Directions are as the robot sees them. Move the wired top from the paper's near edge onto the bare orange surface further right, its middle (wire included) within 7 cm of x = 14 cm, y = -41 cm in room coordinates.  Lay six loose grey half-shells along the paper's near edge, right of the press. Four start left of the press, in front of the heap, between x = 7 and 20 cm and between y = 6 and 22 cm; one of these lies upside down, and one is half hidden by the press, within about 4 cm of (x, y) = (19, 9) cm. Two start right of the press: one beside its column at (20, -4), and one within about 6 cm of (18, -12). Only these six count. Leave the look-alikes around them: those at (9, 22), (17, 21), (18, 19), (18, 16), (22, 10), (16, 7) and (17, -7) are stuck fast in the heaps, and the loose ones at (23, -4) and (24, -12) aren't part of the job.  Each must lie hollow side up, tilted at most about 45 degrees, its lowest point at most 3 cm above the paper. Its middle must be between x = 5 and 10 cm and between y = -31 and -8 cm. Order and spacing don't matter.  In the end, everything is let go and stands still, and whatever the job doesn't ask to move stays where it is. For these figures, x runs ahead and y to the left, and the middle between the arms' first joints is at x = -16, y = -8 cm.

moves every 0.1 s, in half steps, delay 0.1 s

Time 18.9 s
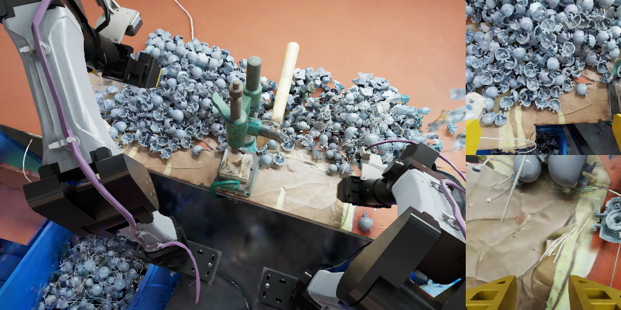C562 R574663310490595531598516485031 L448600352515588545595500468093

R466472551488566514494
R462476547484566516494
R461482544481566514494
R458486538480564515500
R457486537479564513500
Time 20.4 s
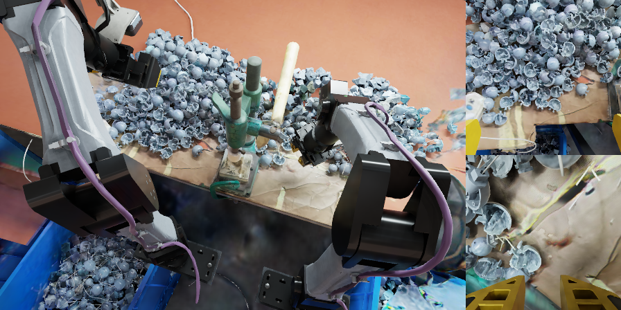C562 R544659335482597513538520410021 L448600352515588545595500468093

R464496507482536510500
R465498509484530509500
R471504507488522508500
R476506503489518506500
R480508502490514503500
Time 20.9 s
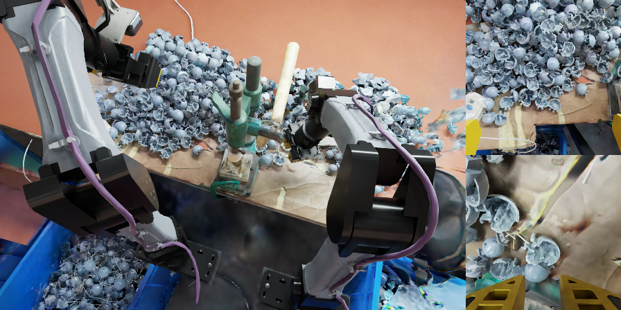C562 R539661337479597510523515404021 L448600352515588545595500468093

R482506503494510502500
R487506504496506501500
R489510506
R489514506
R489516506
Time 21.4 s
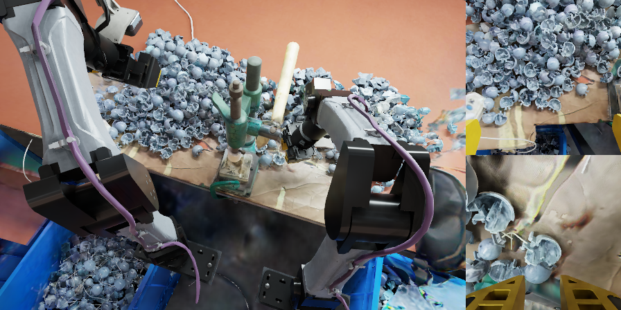C562 R538662337478597509520514403021 L448600352515588545595500468093

R488512502
R489510499
R491508497
R492508494
R492508494
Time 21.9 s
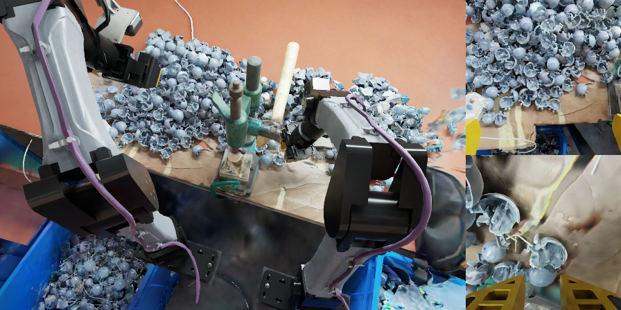C562 R538663338478597510519515403021 L448600352515588545595500468093

R492508494
R492508494
R492508494
R492508494
R492508494
R494506495
R499504498
hold
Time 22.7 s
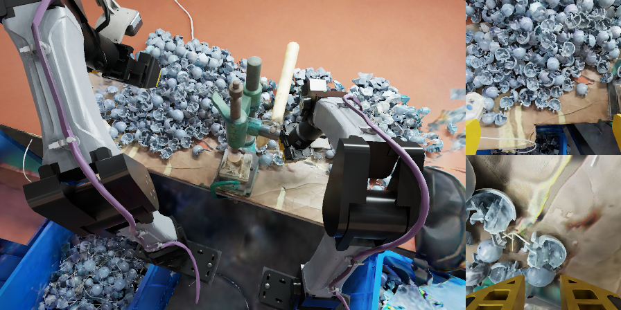C562 R536664337478597509519513403021 L448600352515588545595500468093

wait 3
R499506498
R497512499
R496518499
R496522499
R496516501
R497514503
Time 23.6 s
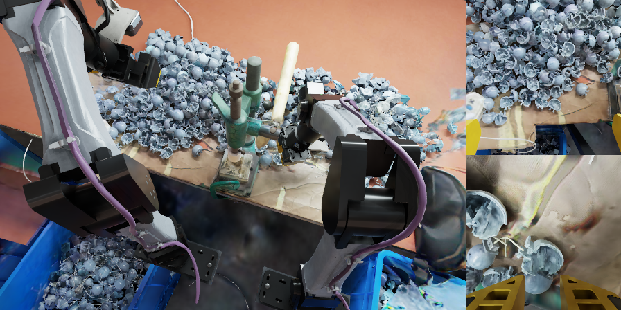C562 R536667337478597507519512402021 L448600352515588545595500468093

R497512505
R497514505
R497516503
R497516505
R497512505
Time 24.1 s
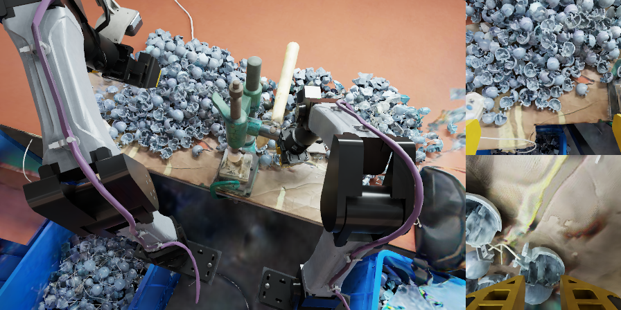C562 R535670337478597508518512402021 L448600352515588545595500468093

R499506504
hold
hold
hold
R500500500501500497495
R500502500499500498495
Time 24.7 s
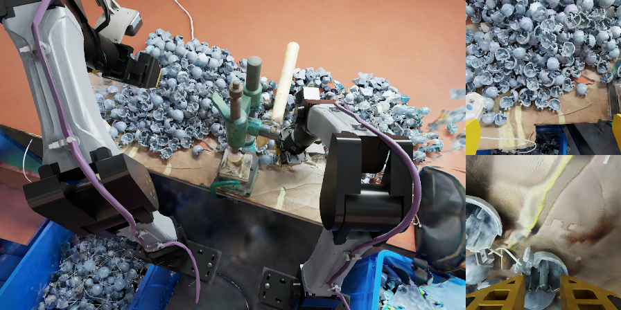C562 R535671337478597508518513403019 L448600352515588545595500468093

R499500498500500500494
R500498500500500500494
R502498499500500500495
R502500499500500500495
R502500499500500500495
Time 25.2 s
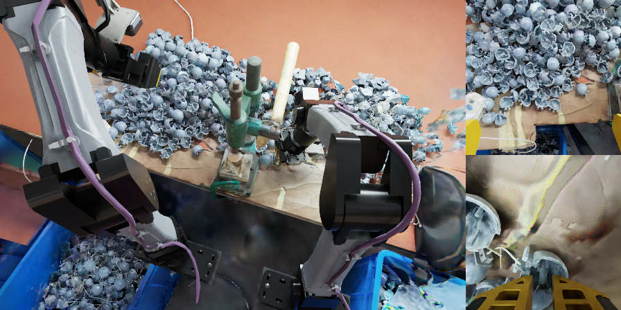C562 R534671337478597508519512403006 L448600352515588545595500468093

R502500499500500500495
hold
hold
hold
R502500499501500497507
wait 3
R503490497
R505482494
R505470490
R507458487
R509442482
R510426478
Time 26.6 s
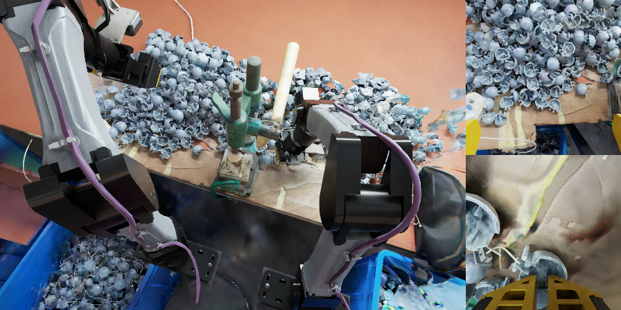C562 R534669336478597508519512402004 L448600352515588545595500468093

R530428461
R548436447
R546452454
R553468441
R553480435498494501500
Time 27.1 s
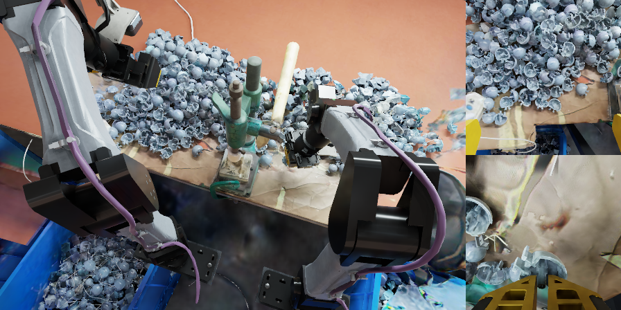C562 R540662331479597510517513402004 L448600352515588545595500468093

R563480426498494501500
R567476427
R566474429502492499500
R561478428502490499500
R560480424502490499500
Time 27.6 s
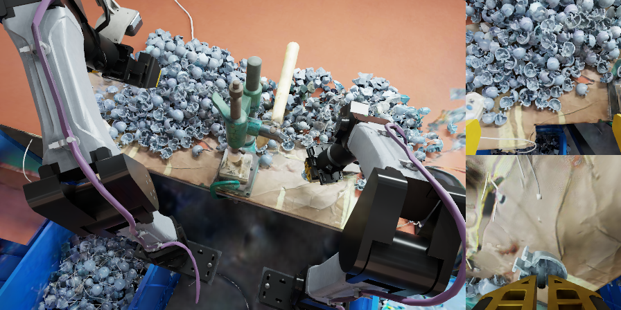C562 R554663318479597509515512402004 L448600352515588545595500468093

R560480424502488499500
R558480425502488499500
R557482428501488497500
R550484432501488497500
R542484439500488500500
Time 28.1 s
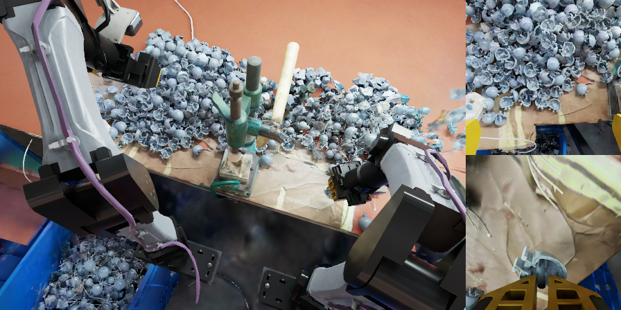C562 R567663306479597510514513402004 L448600352515588545595500468093

R534484447500488500500
R519482460500488500500
R509492468499490498500
R504500474499490498500
R505504475499494498500
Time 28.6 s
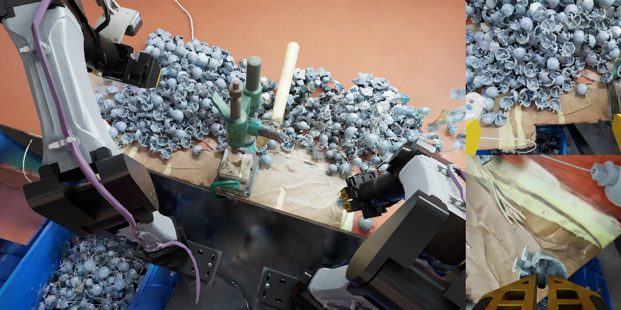C562 R571664300478597509517513402004 L448600352515588545595500468093

R512500484501496497500
R514500491503496495500
R513504496505496494500
R510508497503496495500
R510508497503498495500
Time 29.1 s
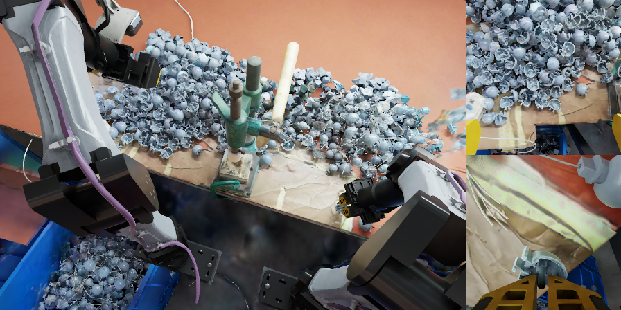C562 R571666298477597508518513403004 L448600352515588545595500468093

R512504498
R512500498
R512496498
R510496497
R510496497
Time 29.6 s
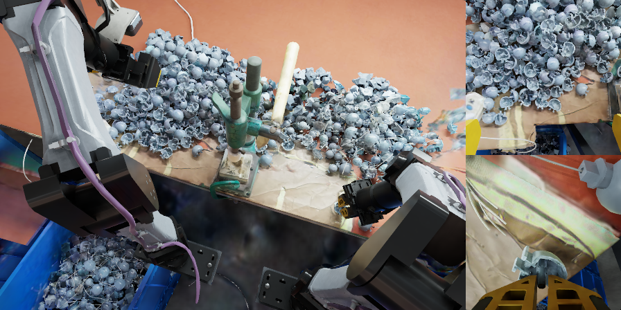C562 R571667298478597509518514403004 L448600352515588545595500468093

R509496495
R509496495
R509496495
R509496495
R509496495
R509496495
R507496496
R505496496
R504496499
R504494499
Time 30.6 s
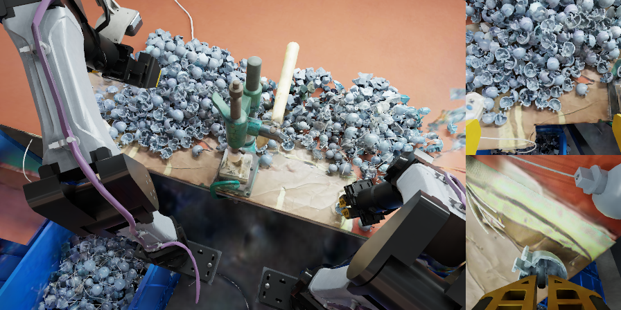C562 R572667298479597509519513403004 L448600352515588545595500468093

R502494499
R502494499
R502494499
R502494499
R502494499
R502494499
R502496499
R502494499
R500494500
R500496500
R501502502
R501508502
R500512500
R500518500
R500518500500500500514
R500518500500498500510
R500514500500500500505
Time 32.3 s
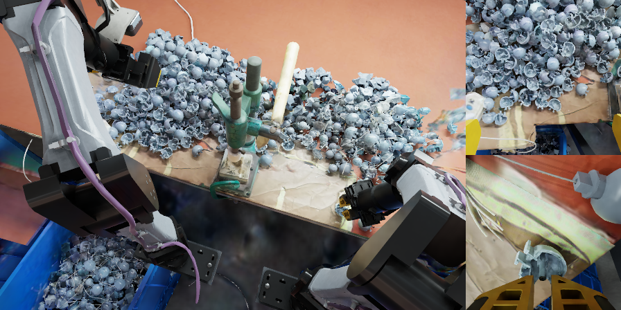C562 R573668298480597510520514403015 L448600352515588545595500468093

R498514501
R497514499
R497512499
R497512499
R499492498
R501472497
R486456515496506508500
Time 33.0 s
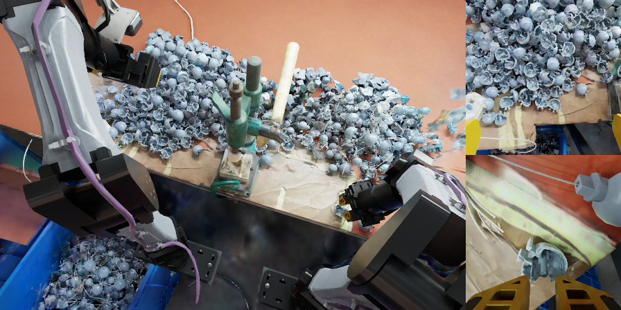C562 R573668298479597509519513403014 L448600352515588545595500468093

R471440534495512512500
R450452554493518517500
R427472561488524523500
R415490562484530530500
R433496546486530528500
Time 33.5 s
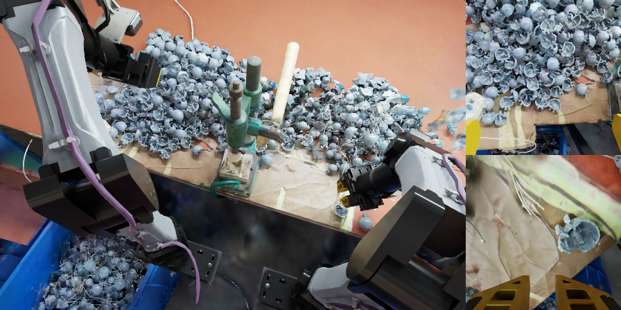C562 R567661307476597507514511402014 L448600352515588545595500468093

R436494551488532527507
R432490557489532526507
R421490569488532529500
R431492555489526524500
R431492555489528524500
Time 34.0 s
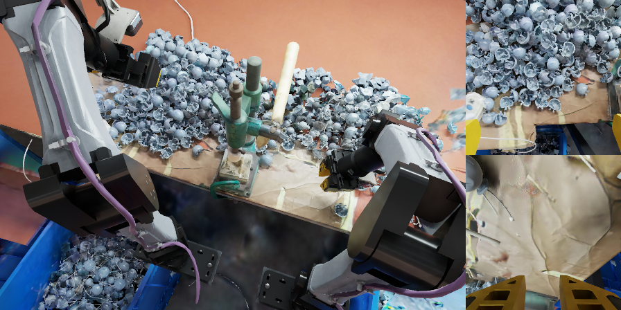C562 R557661318467594506499506400020 L448600352515588545595500468093

R428492556488530527500
R419492568486530529500
R431494555487526525500
R431494555487526525500
R428492558487528525500
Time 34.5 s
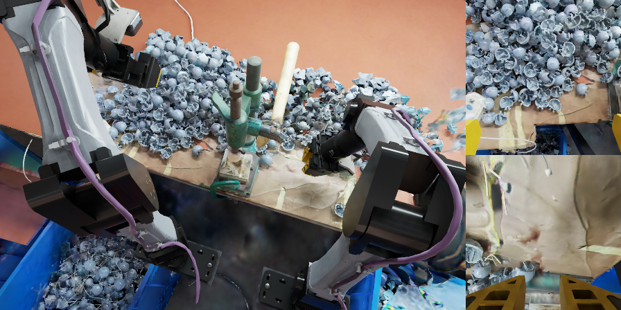C562 R548661328459591506486500401020 L448600352515588545595500468093

R419492569488528527500
R429494556489524524500
R432494557489526524500
R434496558491526524500
R434496565493524523500
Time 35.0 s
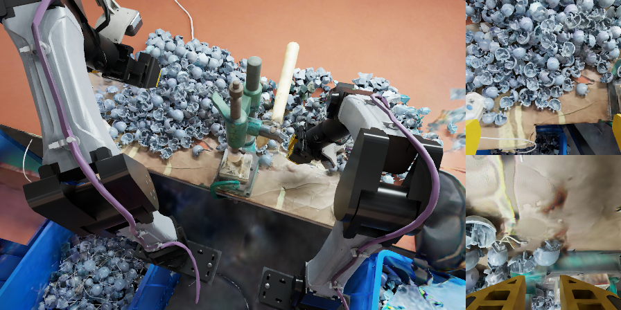C562 R538661338452587506474492404020 L448600352515588545595500468093

R434496558493520523500
R449496545495516518500
R454502535497512516500
R456508526496510514500
R456512526498508513500
